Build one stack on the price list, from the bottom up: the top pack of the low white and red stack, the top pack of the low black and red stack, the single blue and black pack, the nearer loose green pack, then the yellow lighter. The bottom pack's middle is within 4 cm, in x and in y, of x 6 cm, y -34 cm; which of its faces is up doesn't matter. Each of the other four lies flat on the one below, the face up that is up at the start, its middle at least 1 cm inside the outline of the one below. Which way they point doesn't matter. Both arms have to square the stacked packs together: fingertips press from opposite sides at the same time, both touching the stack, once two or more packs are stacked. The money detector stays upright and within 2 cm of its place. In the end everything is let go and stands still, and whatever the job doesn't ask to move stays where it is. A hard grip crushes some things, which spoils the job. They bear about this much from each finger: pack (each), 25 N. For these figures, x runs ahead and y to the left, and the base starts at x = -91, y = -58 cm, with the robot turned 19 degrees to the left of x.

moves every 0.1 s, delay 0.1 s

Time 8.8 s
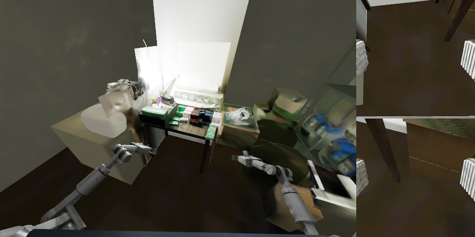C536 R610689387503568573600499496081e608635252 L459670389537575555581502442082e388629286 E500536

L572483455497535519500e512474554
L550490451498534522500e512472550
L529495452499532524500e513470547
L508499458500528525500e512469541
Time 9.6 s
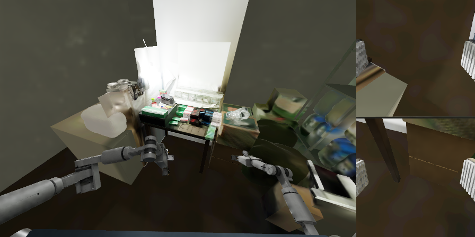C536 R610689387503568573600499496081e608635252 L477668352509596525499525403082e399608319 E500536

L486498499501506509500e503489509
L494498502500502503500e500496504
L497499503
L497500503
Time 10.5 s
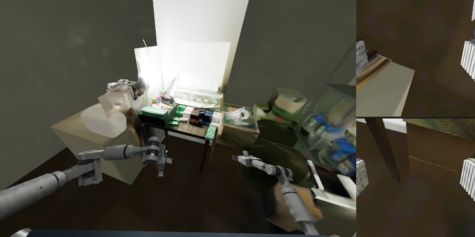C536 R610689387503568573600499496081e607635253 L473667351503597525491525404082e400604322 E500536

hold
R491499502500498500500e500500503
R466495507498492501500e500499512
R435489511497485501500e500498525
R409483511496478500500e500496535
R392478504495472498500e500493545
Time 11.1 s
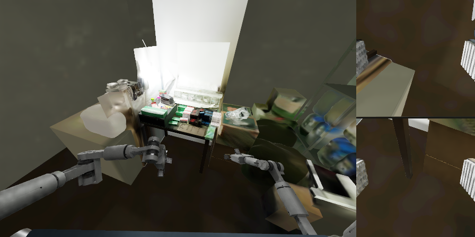C536 R584686389487572568599501517081e607633262 L473667351503597525491525404082e400604322 E500536

R388473493495467495500e499488552
R394472479494464491500e499484556
R410473467495464487500e498479558
R431477459497464483500e498474557
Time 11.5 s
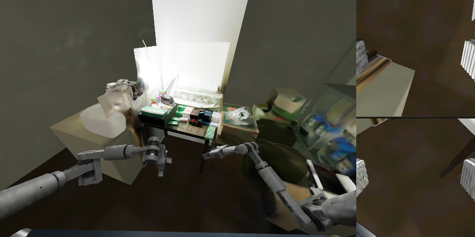C536 R538676381466582547576494565081e607627284 L473667351503597525491525404082e400604322 E500536

R455481456497466480500e497470555
R479485459498469478500e496467551
R500488468500474477500e497467545
R513489476501478477500e497468539
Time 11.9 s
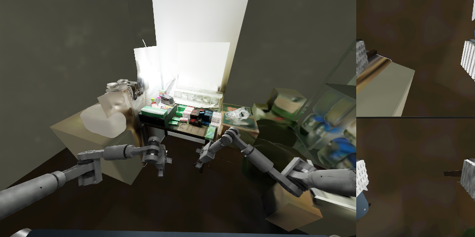C536 R527670363478594528534480592081e607615305 L473667351503597525491525404082e400604322 E500536

R519490484502483480500e498472531
R518491492502489485500e499478521
R512494497501493491500e499487512
R504498499500497497500e501496504
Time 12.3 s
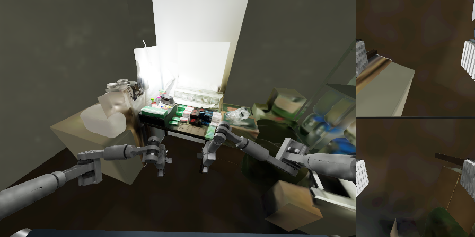C536 R534667358495596527510474596081e606605315 L473667351503597525491525404082e400604322 E500536

hold
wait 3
B505500499
B510500497
B514500497
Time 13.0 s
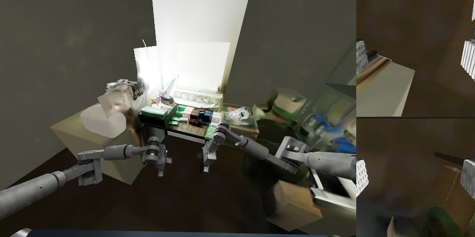C536 R534666358496596526509474596081e606604317 L473667352503597525491525404082e400604323 E500536

B517501496
B518501496
B518501496
B518501496
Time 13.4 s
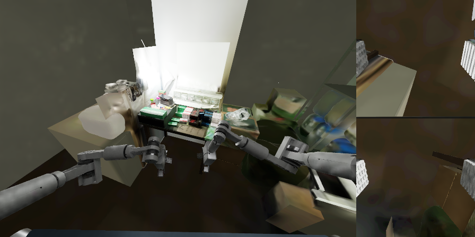C536 R542666357495596526508474596081e614604317 L481666350502597525493525404082e409603319 E500536

B518501497
B518501496
B518502496
B518502496
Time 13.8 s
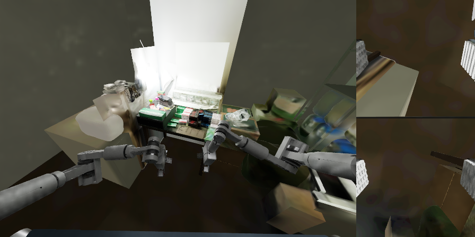C536 R539667358495596526509474596081e611605318 L478668352503597525492525404082e406604322 E500536

B518502496
B518501497
B518501497
B518501496
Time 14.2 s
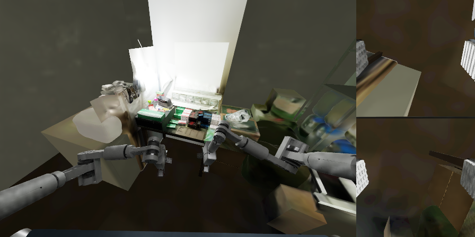C536 R539668359495596526509474596081e611606318 L478668353503597525492525404082e405605324 E500536

B518501496
B518501496
B518501496
B517502496
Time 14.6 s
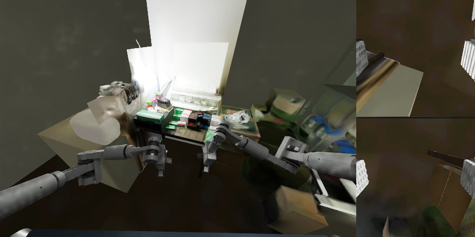C536 R541665359495596526509474596081e613603318 L480666353503597525492525404082e407603323 E500536

B517502496
B518502496
B518501496
B518501496
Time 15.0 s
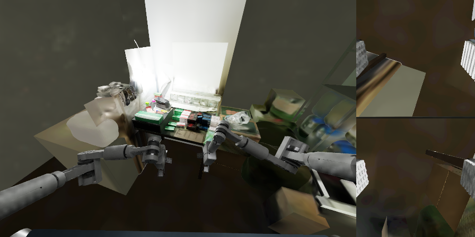C535 R537667360495596526509474596081e609605319 L476668354503597525492525404082e403604325 E500536

B518501496
B518501497
B518501497
B518501496
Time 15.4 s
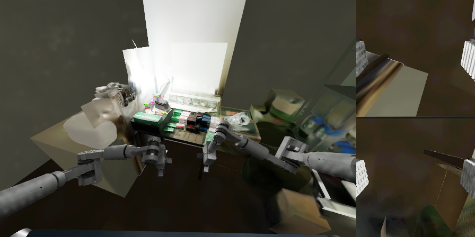C535 R537662360495596526509474596081e608600319 L475663354503597525492525404082e403599325 E500536

B518501496
B518501496
B518501496
B518501496
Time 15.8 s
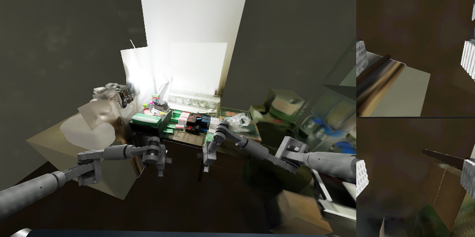C535 R538666361495596526509474596081e610604321 L477667355503597525492525404082e404603325 E500536

B518501496
B518501496
B518501496
B518501497
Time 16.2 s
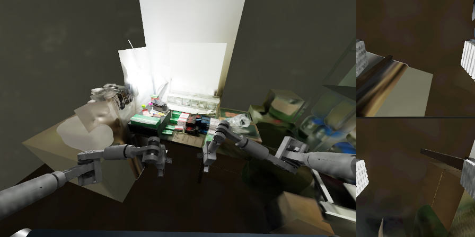C535 R535663356496596526510474596081e606601315 L474664350503597525491525404082e401601322 E500536

B518500496
B518500496
B517500496
B517500496
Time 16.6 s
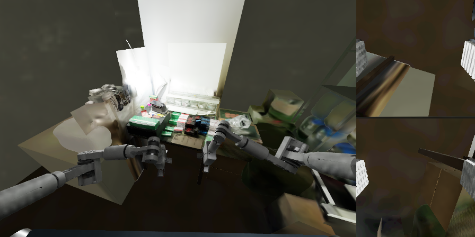C536 R538670357495596526509474596081e610608316 L477671351503597525492525404082e404607321 E500536

B518500496
B518500497
B518500497
B518500496
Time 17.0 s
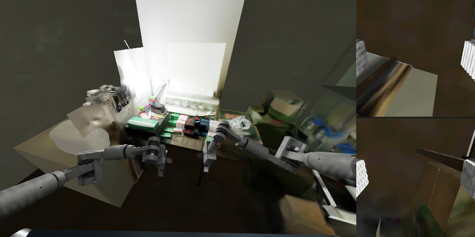C536 R540665359496596526510474596081e611603318 L479666353503597525491525404082e406602324 E500536

B518500496
B518500496
B518500496
B518500496
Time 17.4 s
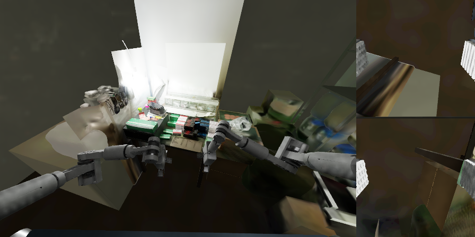C536 R539666359495596526509474596081e611604318 L478666352503597525492525404082e405603323 E500536

B518499496
B518499496
B518499496
B518500496
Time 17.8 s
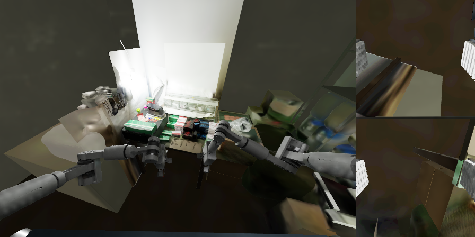C536 R541666360496596526509474596081e613604318 L480667354503597525491525404082e407603325 E500536

B518500496
B518500496
B518500497
B518500496
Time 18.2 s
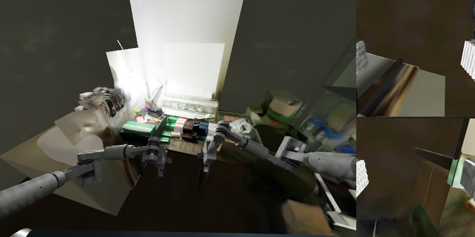C536 R543667360496596526509474596081e615605319 L482668354503597525492525404082e410604325 E500536

B518500496
B518500496
B518500496
B518500496
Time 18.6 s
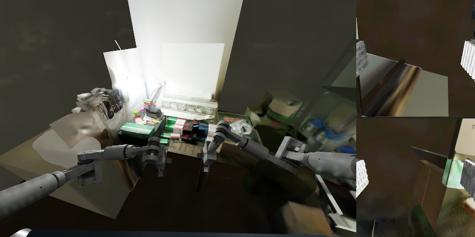C535 R541664364496596526509474596081e613602323 L480664358503597525491525404082e407601329 E500536

B518500496
B518499496
B518499496
B518499496
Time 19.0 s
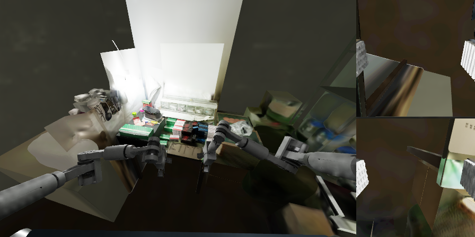C535 R541665359495596526509474596081e613603318 L480666353503597525492525404082e407602324 E500536

B518500497
B518500497
B518500496
B518500496
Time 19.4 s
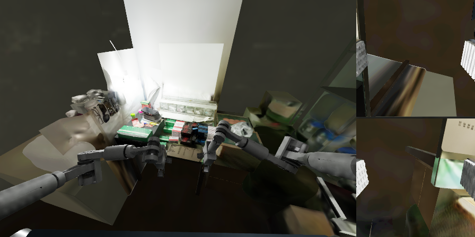C535 R538667357495596526509474596081e610605316 L477668351503597525492525404082e405604322 E500536

B518500496
B518500496
B518500496
B518500496
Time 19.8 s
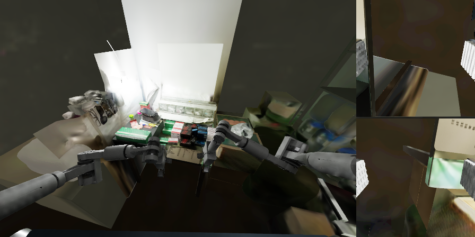C536 R538665359495596526509474596081e610603318 L477666352503597525492525404082e404602323 E500536

B518500496
B518500496
B518500496
B518499496
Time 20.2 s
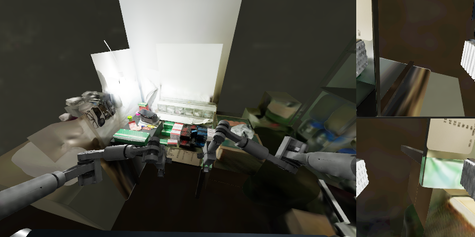C536 R539669355496596526510474596081e611607314 L478670350503597525491525404082e405606321 E500536

B518499496
B518500497
B518500497
B518500496
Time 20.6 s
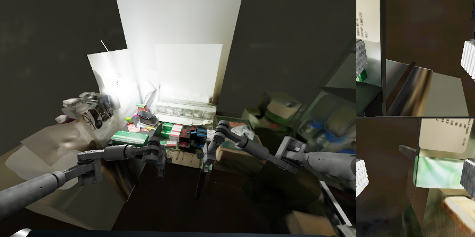C536 R539666359495596526509474596081e611604318 L478667353503597525492525404082e405603323 E500536

B518500496
B518500496
B518500496
B518500496
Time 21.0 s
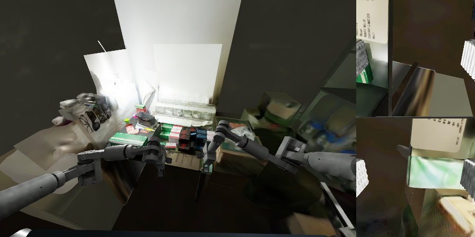C535 R539668361496596526511474596081e611606319 L478669355503597525490525404082e405606327 E500536

B518500496
B518500496
B518499496
B518499496
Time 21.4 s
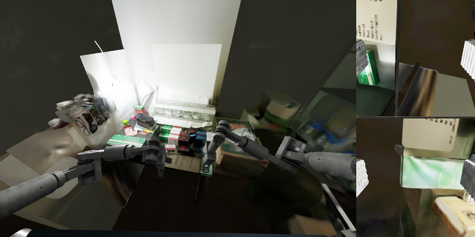C535 R539665359495596526509474596081e611603318 L478666353503597525492525404082e405602323 E500536

B518499496
B518500496
B518500497
B518500497
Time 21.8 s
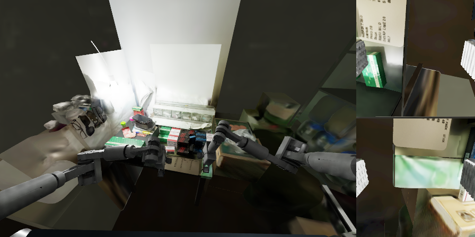C536 R538666354495596526509474596081e610604314 L477667348503597525492525404082e404603319 E500536

B518500496
B518500496
B518500496
B518500496
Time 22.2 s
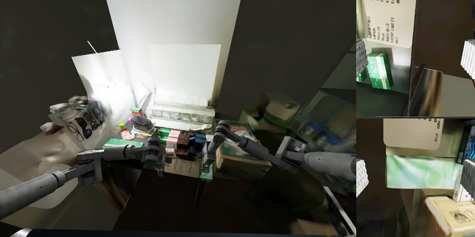C536 R542665362495596526509474596081e613603321 L480666356503597525492525404082e408602327 E500536

B518500496
B518500496
B518500496
B518500496
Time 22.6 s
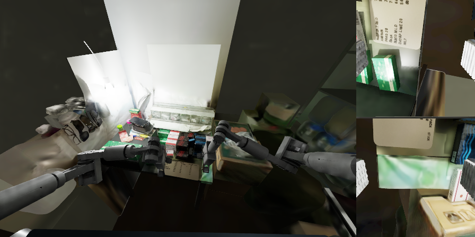C536 R542667359496596526509474596081e613605318 L480667353503597525492525404082e408604324 E500536

B518500496
B518500496
B518500497
B518500496
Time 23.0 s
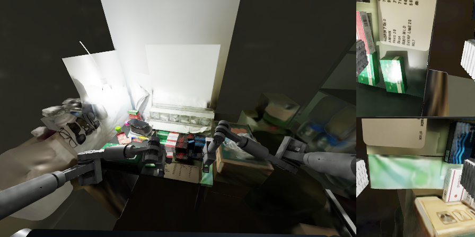C536 R537665357495596526509474596081e609603317 L476666351503597525492525404082e404602321 E500536

B518500496
B518499496
B518499496
B518499497
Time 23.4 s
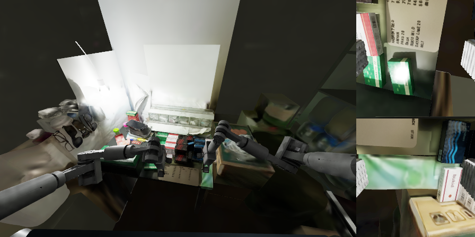C536 R540668358495596526509474596081e612606318 L478669352503597525492525404082e406606322 E500536

B518500496
B518500496
B518500496
B518500496
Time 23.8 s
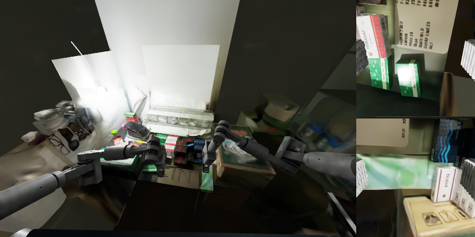C535 R538665363495596526508474596081e611603323 L477666356502597525492525404082e405602326 E500536

B518500496
B518500496
B518500496
B518500497
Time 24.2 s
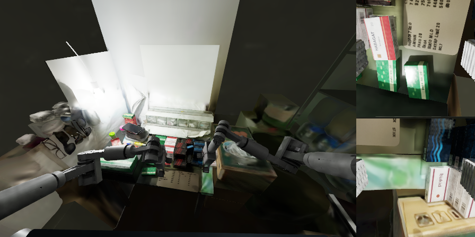C536 R539663361496596526509474596081e611601320 L478664355503597525492525404082e405601326 E500536

B518500497
B518500496
B519500496
B519500496
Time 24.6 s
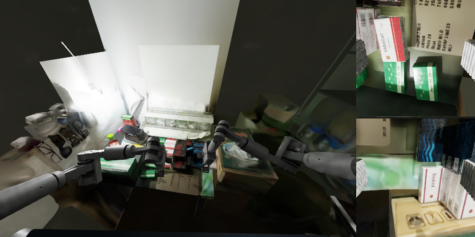C536 R538671355495596526509474596081e610609314 L477671348503597525492525404082e404608319 E500536

B519500496
B518500496
B518500496
B518500496
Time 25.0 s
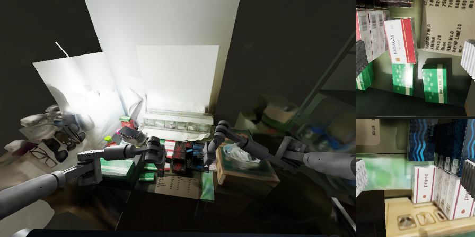C536 R543671357495596526509474596081e615609316 L482672350503597525492525404082e409609321 E500536

B518500496
B513499497
B508499498
hold
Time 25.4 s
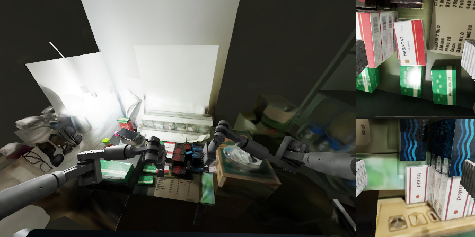C535 R540664357496596526510474596081e611602315 L478665352503597525490525404082e405602323 E500536

hold
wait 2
R497505500499501500495 L498505502498498500495
R494510500497502499495 L497510505496496500495
R495510500497502498492 L497509505496496500495
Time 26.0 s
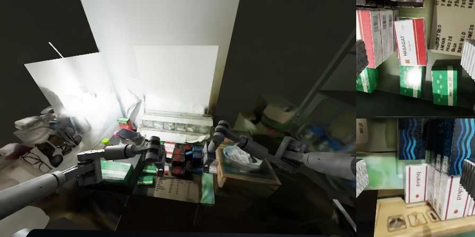C535 R538667357497597524511476597076e609603316 L476668352501597522495522403078e405602322 E500536

R493509500498501499494 L497509505496496500492
R493511500498501499500 L497511505497497500493
R494511499498501499500 L497511505497497500495
R493510499498501499500 L497510505497497500500e500495504
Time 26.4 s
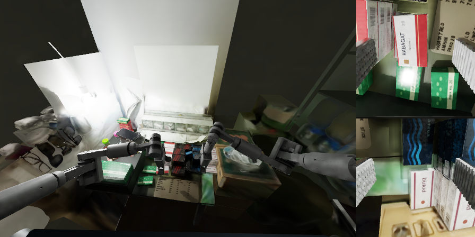C535 R536671357499598521512479597070e604604316 L475672355500598517500517402068e405601322 E500536

R494509500498501499500 L497509505498497501500e500494505
R495508500 L497507504498498501500
R497505500 L499505503
R497505499498501500500 L499501502
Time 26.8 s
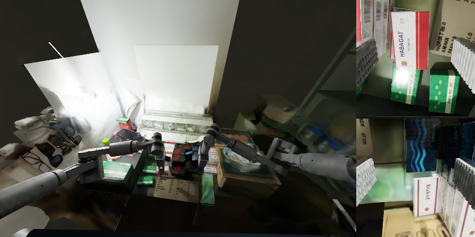C535 R534674357500598519513481597070e601604316 L474675356499599514503514401068e405600323 E500536

R496506499 L500500500
R496505500
R497505500499500499500
R497505500
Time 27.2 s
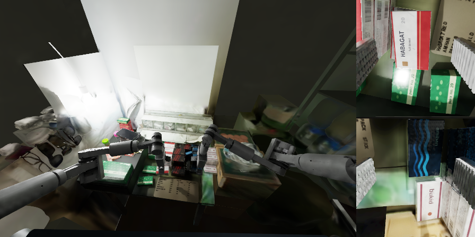C535 R532677357501598517514483598070e599605316 L474675356499599514503514401068e405600323 E500536

R497504500
R498504499499501500500
R498504499 Le497495504
R498504500 Le497495504
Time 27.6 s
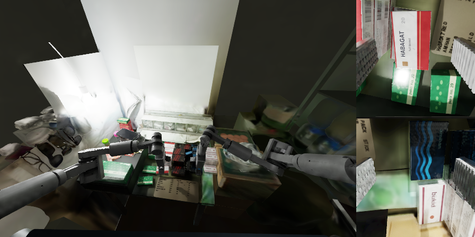C535 R531679357501599516514484598070e597605316 L475675356500599514502514401068e405600323 E500536

R498504500499500499500
R498503500
R497503500
R498504500
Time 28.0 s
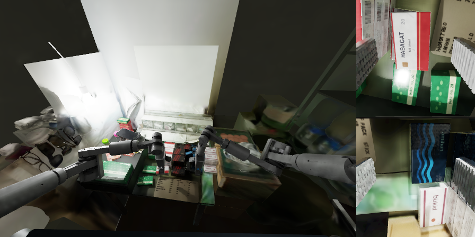C535 R530680357502599515514484598070e595605315 L474675356499599514502514401068e405599324 E500536

R498504500499501500500
R498504500
R498503500
hold
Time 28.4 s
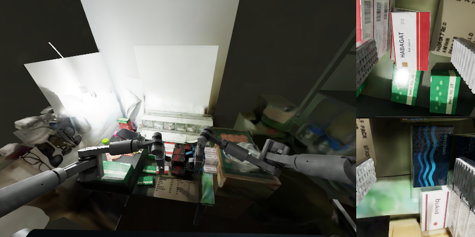C535 R529682357502599515515485598070e594605315 L474675356499599514502514401068e405599324 E500536

hold
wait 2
R501506498 L498506499
R502511497 L496511497
R502510497 L496509497
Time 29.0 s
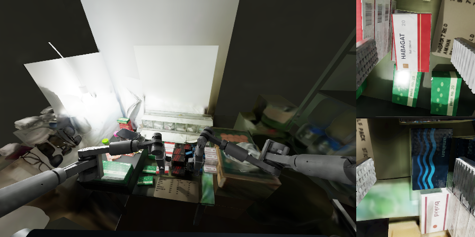C535 R529683357502599515515485598070e594606315 L474677356500599514502514401068e404600324 E500536

R502510497 L496510498501499500500
R502512498 L497513499
R502514498 L497514497
R502514497 L496514498
